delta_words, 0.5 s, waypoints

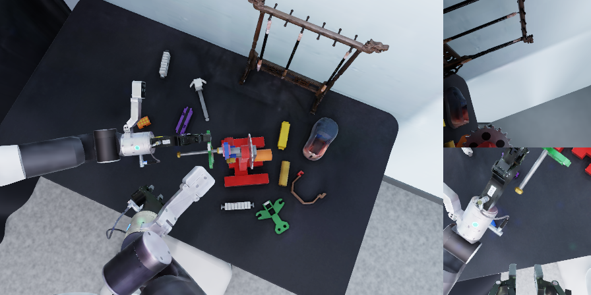R -148 721 69, -9 88 47, 64 42 -65, 21. L -42 806 225, 100 -5 8, -2 -94 -34, 26. Camera 1029, 0 97 24, 100 0 0

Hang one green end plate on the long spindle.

R right 0 close 1 L right 18 down 2 near 1 tipaway 0 close 26
